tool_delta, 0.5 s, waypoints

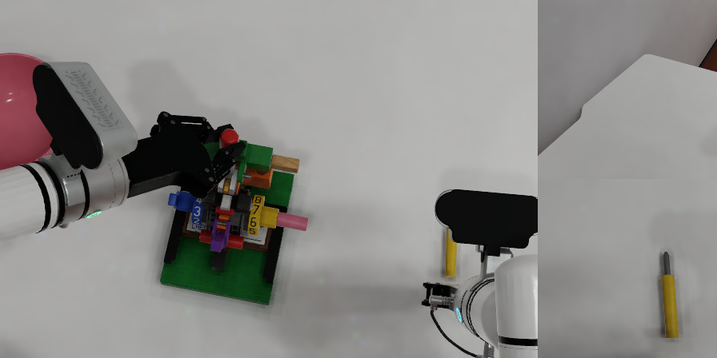R 206 978 176, 3 97 25, 100 0 -9, 24. L -41 831 300, 71 56 43, 56 -8 -82, 18. Camera 1035, 0 95 30, 100 0 0

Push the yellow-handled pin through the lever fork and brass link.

R536502538499501500499 L500500500500500500482
